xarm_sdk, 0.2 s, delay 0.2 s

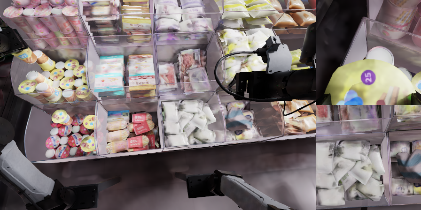R 274 -326 356, 49 1 -87, -2 -100 -2, 98. L 548 456 267, 59 27 -76, 41 -91 0, 61. Camera 83 -38 705, 39 -7 -92, -8 -100 4
right.set_servo_cartesian([274.0, -325.5, 355.6, -178.9, -29.3, -1.5])
right.set_gripper_position(850)
left.set_servo_cartesian([548.3, 455.6, 266.5, 179.8, -40.4, 24.6])
left.set_gripper_position(531)

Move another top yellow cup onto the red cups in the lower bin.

right.set_servo_cartesian([274.1, -325.4, 355.8, -178.9, -29.4, -1.5])
left.set_servo_cartesian([514.3, 455.8, 260.2, 180.0, -38.7, 23.3])
left.set_gripper_position(436)
